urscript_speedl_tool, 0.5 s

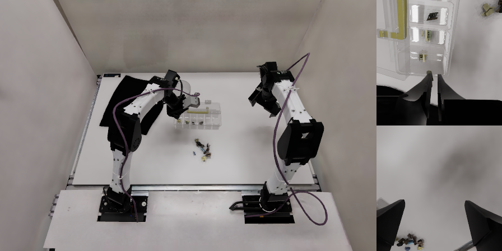R 339 788 571, 29 91 29, 71 -1 -70, 86. L -55 855 584, 46 89 5, 5 3 -100, 9. Camera 954, -1 85 52, 100 1 0

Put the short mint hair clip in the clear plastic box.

speedl(in_tool([0.000, 0.000, 0.000, 0.00, 0.00, 0.00]), a=5) # right
rq_move(1) # right
speedl(in_tool([-0.021, 0.007, 0.043, 0.00, 0.00, 0.00]), a=5) # left
rq_move(249) # left
